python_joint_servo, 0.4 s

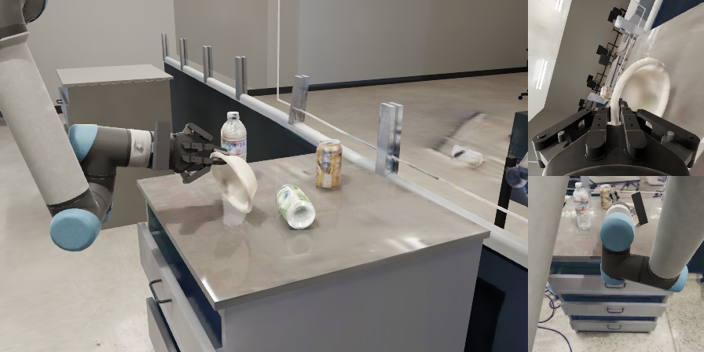R joints -200 -46 121 -242 -75 64, 680 -40 148, 97 -8 -21, -23 -36 -90, 9. Camera 296 -971 476, 44 83 -35, 89 -46 0
arm.servo_j([-3.497, -0.808, 2.110, -4.224, -1.301, 1.119])
arm.gripper.move(0.009)

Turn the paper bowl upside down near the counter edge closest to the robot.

arm.servo_j([-3.455, -0.630, 2.022, -4.501, -1.310, 1.566])
